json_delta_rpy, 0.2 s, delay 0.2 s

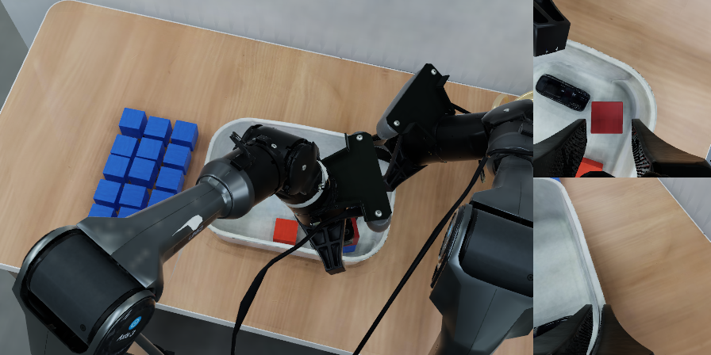R 379 -50 68, 15 66 -73, 94 -33 -11, 10. L 242 -28 90, 13 -35 -93, -91 -42 3, 39. Camera -115 -28 959, 41 11 -90, 26 -97 0

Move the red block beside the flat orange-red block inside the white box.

{"right": {"grip": 0.05}, "left": {"position": {"x": -0.6, "y": 0.1, "z": 0.1}, "grip": 0.38}}
